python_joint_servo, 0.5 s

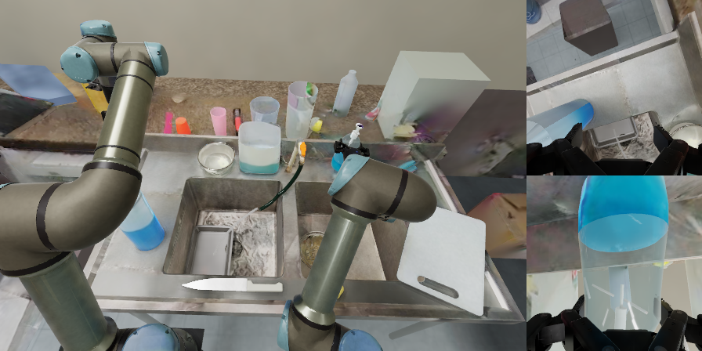R joints 66 -45 102 -223 -77 2, 800 -387 163, 95 -16 -25, 19 98 8, 83. L joints 95 -67 55 -71 -88 115, 599 450 362, -12 4 -99, 94 -33 -13, 88. Camera -57 2 951, 63 0 -77, 3 -100 3
right.servo_j([1.157, -0.777, 1.783, -3.898, -1.344, 0.034])
right.gripper.move(0.083)
left.servo_j([1.660, -1.175, 0.963, -1.243, -1.527, 2.008])
left.gripper.move(0.088)

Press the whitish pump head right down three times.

right.servo_j([1.138, -0.734, 1.789, -3.943, -1.339, 0.032])
right.gripper.move(0.044)
